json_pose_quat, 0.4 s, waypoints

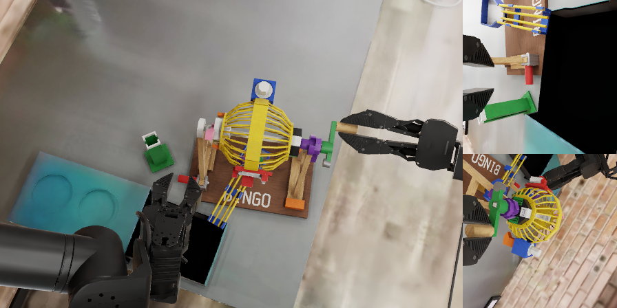R 480 -167 220, 33 89 -30, 86 -15 49, 17. L 406 136 134, 73 -8 -68, 17 98 7, 30. Camera 154 42 1013, 33 0 -94, -1 -100 0
{"right": {"position": [0.480, -0.167, 0.220], "rotation": [0.196, -0.514, -0.621, -0.558], "gripper": 0.017}, "left": {"position": [0.406, 0.136, 0.134], "rotation": [0.401, 0.090, 0.912, -0.002], "gripper": 0.030}}

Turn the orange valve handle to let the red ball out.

{"right": {"position": [0.483, -0.167, 0.206], "rotation": [0.196, -0.510, -0.622, -0.560], "gripper": 0.011}, "left": {"position": [0.406, 0.136, 0.133]}}
